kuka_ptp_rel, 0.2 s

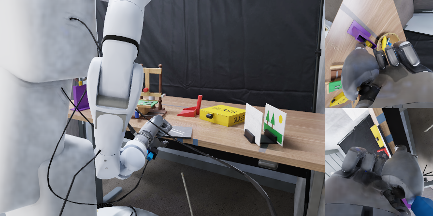R joints -99 -20 -33 -84 -103 -63 -51, 249 -183 8, 83 -33 -46, -54 -20 -82, 43, tips -49 -140 237, -46 -190 237, -20 -146 137, 1 -147 132, 19 -153 122. L joints 97 55 -42 -120 44 -22 -44, 406 459 171, 1 23 -97, 100 -2 0, 35, tips -36 148 233, -35 191 234, -8 146 136, 12 148 131, 31 154 121. Camera -554 -615 336, 85 48 -23, 50 -87 1

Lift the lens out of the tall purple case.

R: PTP_REL {A1 0.51, A2 0.07, A3 0.01, A4 0.31, A5 0.01, A6 0.21, A7 0.24}
R: GRIP(42.5)
L: PTP_REL {A1 0.01, A2 -0.15, A3 0.71, A4 0.62, A5 0.84, A6 -0.13, A7 1.01}
L: GRIP(37.2)
